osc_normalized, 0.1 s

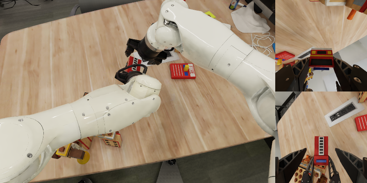R 608 -157 232, 39 25 -88, -33 -86 -39, 82. L 583 -125 174, 76 -1 -65, 33 87 38, 54. Camera 171 -46 744, 50 -12 -86, -24 -97 0

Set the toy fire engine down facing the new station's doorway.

[0.024, 0.010, -0.048, 0.012, 0.031, 0.014, -0.82, 0.000, 0.000, 0.000, 0.000, 0.000, 0.000, 0.70]
